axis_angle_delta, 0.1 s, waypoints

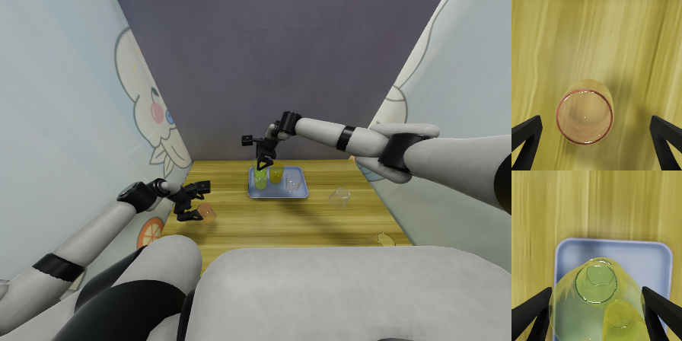R 553 51 176, -2 40 -92, 100 4 -1, 71. L 374 282 107, 7 -40 -91, -98 -18 0, 89. Base. Camera 67 57 626, 70 1 -72, -1 -100 -2

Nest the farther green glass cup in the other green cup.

right position: 0.1 -0.2 -0.1; rotation: 0.34 0.93 -0.15 0.2; gripper: 3.0
left rotation: -0.11 0.65 0.75 0.2; gripper: 9.0
